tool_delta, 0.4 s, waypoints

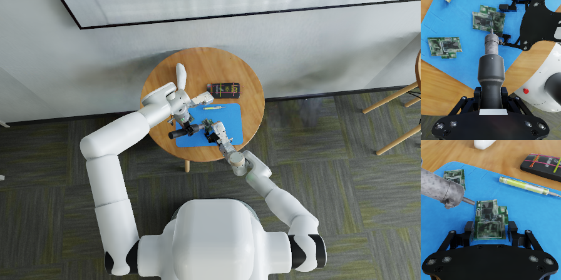R -14 1304 458, -42 50 76, 88 0 48, 42. L -117 1204 418, 5 100 -6, 63 -8 -78, 29. Camera 1319, -1 95 30, 100 2 0

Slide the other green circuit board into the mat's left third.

R500500500500500500495 L516477498501500500471
